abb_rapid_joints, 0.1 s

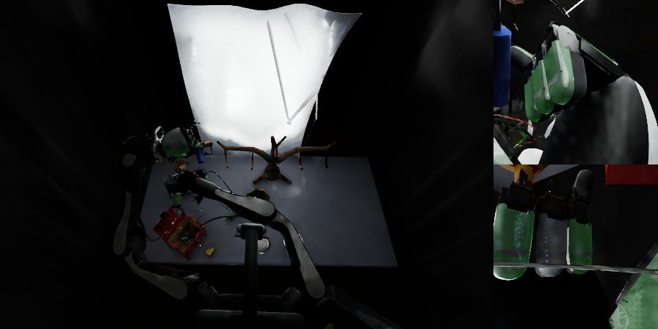R joints 6 -145 120 -18 -52 -19, 355 324 213, -57 49 -66, -81 -44 38, 69, tips 36 120 70, 41 25 77, 23 75 5, 37 73 -8, 46 76 -27. L joints -33 -50 96 104 -72 -19, 507 227 402, 19 -62 -76, 19 -73 65, 19, tips 22 -94 80, 22 -48 82, 17 -74 18, 35 -74 8, 51 -73 -3. Camera -157 2 1291, 56 2 -83, 4 -100 0
T_ROB_R: MoveAbsJ [5.7,-144.8,120.1,-17.6,-52.1,-18.8], vmax, fine, tool0;
T_ROB_R: g_MoveTo 68.5;
T_ROB_R: Set_thumb [35.8,120.1,69.9];
T_ROB_R: Set_index [41.1,25.4,77.2];
T_ROB_R: Set_middle [23.4,74.9,4.8];
T_ROB_R: Set_ring [36.8,73.3,-8.0];
T_ROB_R: Set_little [46.0,76.0,-27.2];
T_ROB_L: MoveAbsJ [-32.8,-49.9,95.7,104.3,-71.8,-18.9], vmax, fine, tool0;
T_ROB_L: g_MoveTo 19.1;
T_ROB_L: Set_thumb [22.2,-93.8,80.2];
T_ROB_L: Set_index [22.3,-47.7,82.0];
T_ROB_L: Set_middle [17.4,-73.6,17.7];
T_ROB_L: Set_ring [35.1,-73.9,7.5];
T_ROB_L: Set_little [50.8,-73.2,-3.1];

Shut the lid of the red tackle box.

T_ROB_R: MoveAbsJ [6.3,-147.6,122.9,-15.8,-55.0,-18.6], vmax, fine, tool0;
T_ROB_R: g_MoveTo 74.8;
T_ROB_R: Set_thumb [35.9,119.4,69.9];
T_ROB_R: Set_index [41.2,25.8,77.2];
T_ROB_L: g_MoveTo 0.0;
T_ROB_L: Set_thumb [22.2,-94.2,80.2];
T_ROB_L: Set_index [22.3,-47.4,82.1];
